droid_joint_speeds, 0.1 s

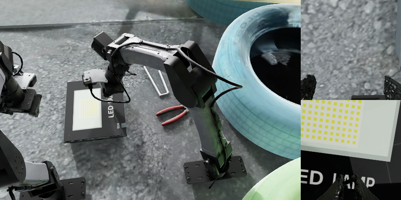R joints 41 117 94 -52 -17 -54, 306 70 93, -1 37 -93, 99 11 3, 14. L joints 11 74 67 -77 -5 21, 214 317 172, 7 10 -99, -17 -98 -11, 75. Camera -230 -11 850, 54 -8 -84, -14 -99 0

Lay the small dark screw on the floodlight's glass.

[-0.02, 0.04, -0.03, 0.01, -0.02, -0.01, 1.00, 0.13, -0.03, 0.01, -0.02, 0.06, 0.16, 0.19]
